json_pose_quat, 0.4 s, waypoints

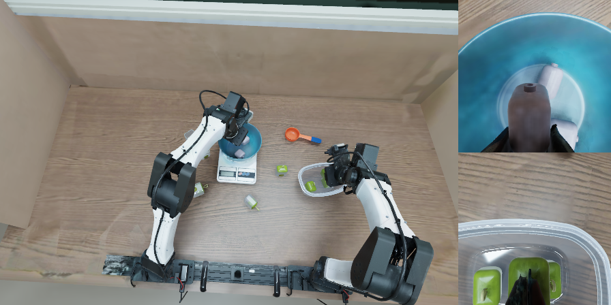R 345 -300 115, 49 13 -86, 25 -97 0, 3. L 467 32 118, 30 -24 -92, -53 -85 4, 21. Camera -18 32 928, 46 3 -89, 5 -100 0
{"right": {"position": [0.345, -0.300, 0.115], "rotation": [0.032, -0.957, -0.123, -0.261], "gripper": 0.003}, "left": {"position": [0.467, 0.032, 0.118], "rotation": [0.073, 0.944, -0.266, 0.181], "gripper": 0.021}}

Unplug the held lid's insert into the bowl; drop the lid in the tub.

{"right": {"position": [0.334, -0.293, 0.083], "rotation": [0.047, -0.960, -0.125, -0.247], "gripper": 0.000}, "left": {"position": [0.477, 0.040, 0.097], "rotation": [0.054, 0.949, -0.255, 0.177], "gripper": 0.000}}
